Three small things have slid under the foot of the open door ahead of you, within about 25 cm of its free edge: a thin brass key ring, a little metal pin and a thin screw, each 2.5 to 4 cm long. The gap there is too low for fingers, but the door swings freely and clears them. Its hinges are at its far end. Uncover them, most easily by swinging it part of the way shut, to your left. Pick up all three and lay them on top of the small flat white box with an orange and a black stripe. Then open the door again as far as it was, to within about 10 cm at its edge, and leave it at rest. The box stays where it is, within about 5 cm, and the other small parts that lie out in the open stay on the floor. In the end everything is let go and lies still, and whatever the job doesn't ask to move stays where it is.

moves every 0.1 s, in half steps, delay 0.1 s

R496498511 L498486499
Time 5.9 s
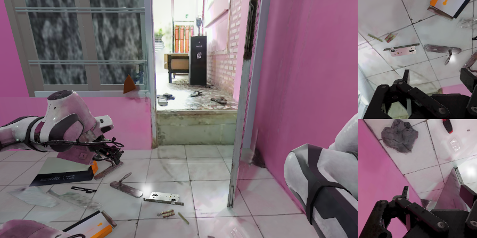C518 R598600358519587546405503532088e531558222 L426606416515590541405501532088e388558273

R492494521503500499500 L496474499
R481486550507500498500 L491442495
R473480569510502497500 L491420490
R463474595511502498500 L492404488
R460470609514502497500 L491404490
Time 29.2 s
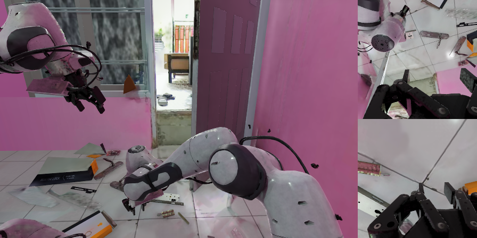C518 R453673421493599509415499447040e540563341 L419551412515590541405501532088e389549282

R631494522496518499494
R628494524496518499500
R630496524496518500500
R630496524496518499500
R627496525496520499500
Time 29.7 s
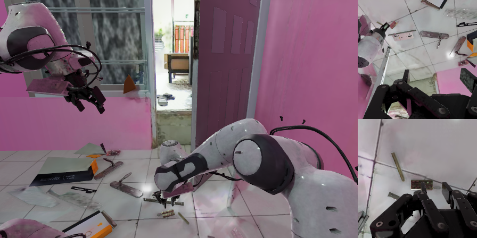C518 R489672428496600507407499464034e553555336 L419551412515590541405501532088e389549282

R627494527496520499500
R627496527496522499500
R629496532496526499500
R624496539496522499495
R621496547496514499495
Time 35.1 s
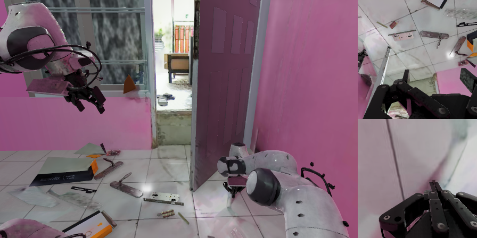C518 R579697472501600503400501506004e574593356 L419551412515590541405501532088e389549282

R500432494
R501450496
R501468496
R503490499
R502494501
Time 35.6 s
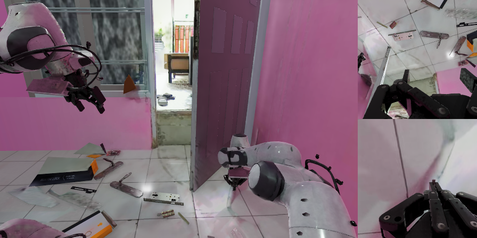C518 R579685471501600503400501506004e574586354 L419551412515590541405501532088e389549282

R502494501
R502494501
R502494501
R502494501
R500494500
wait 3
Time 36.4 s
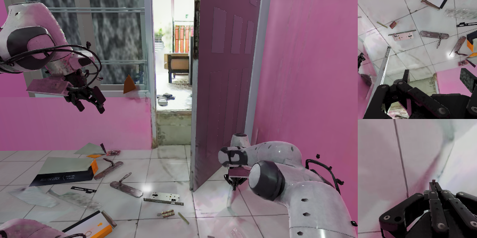C518 R579685471501600503400501506004e574584353 L419551412515590541405501532088e389549282

hold
R490494492500498500496
R482486487
R456468468502494501496
R440456455502490501496
R414452433502488501496
R405454425504488501496
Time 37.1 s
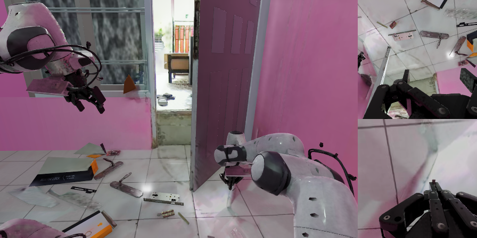C518 R569677464500600503400500500004e572573348 L419551412515590541405501532088e389549282

R394470419504486501496
R395480417504484501496
R389494425504484501496
R385500432504488501496
R377502446504488501496
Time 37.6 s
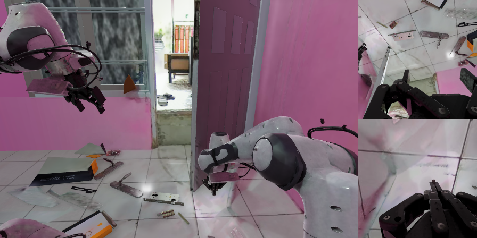C518 R540671444498600506401499486004e564554335 L419551412515590541405501532088e389549282

R373500458504486501496
R372498466504482501496
R372500470504480500496
R372500476504480500496
R367502479504482500496
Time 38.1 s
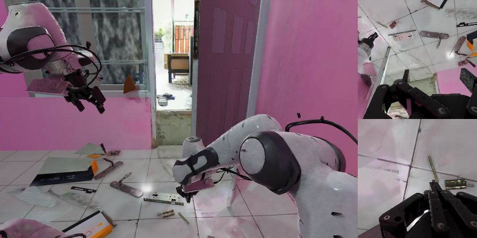C518 R506671432496600508405499469004e554551333 L419551412515590541405501532088e389549282

R367502483504484501496
R370502487504484501496
R368502486504482501496
R366502485504482500496
R366502485504484500496
